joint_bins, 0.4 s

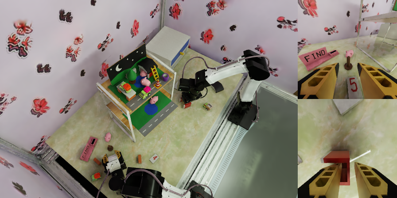R joints 30 98 58 -44 9 60, 280 -172 30, 15 -8 -98, -50 -86 -1, 27. L joints 24 128 37 82 56 6, 427 350 58, 85 -51 -9, -51 -86 1, 44. Camera 119 448 1024, 31 -42 -86, -81 -59 0

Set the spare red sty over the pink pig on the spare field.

132 112 145 94 131 137 76 128 128 128 128 128 128 117
